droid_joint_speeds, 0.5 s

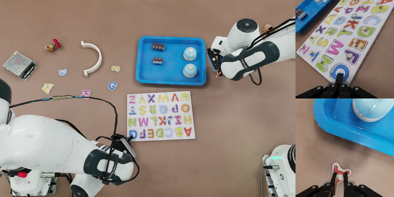R joints 32 19 -3 -141 0 161 -79, 414 -297 18, 0 0 -100, 95 32 0, 16. L joints -105 18 10 -154 107 139 -139, 90 132 22, 62 -36 -70, -74 -57 -36, 0. Camera -110 23 1043, 35 3 -93, 1 -100 -3

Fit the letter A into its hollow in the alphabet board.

[0.02, -0.20, -0.02, -0.02, -0.01, -0.18, 0.06, 1.00, 0.00, 0.00, 0.00, 0.00, 0.00, 0.00, 0.00, 1.00]
